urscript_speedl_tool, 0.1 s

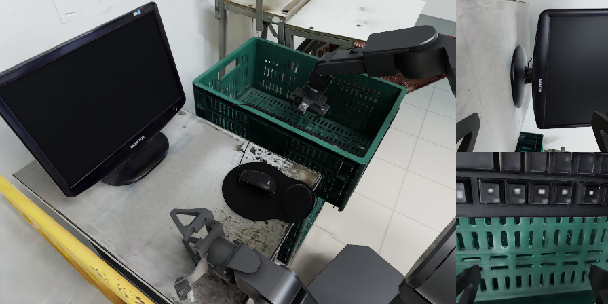R 293 752 870, -14 99 6, -82 -15 55, 94. L -96 564 290, -80 17 58, -14 -99 10, 99. Camera 677, 0 75 67, 100 0 0

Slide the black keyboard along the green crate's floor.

speedl(in_tool([0.008, 0.002, 0.078, -0.06, -0.02, 0.00]), a=5) # right
rq_move(16) # right
speedl(in_tool([0.000, 0.000, 0.000, 0.00, 0.00, 0.00]), a=5) # left
rq_move(1) # left
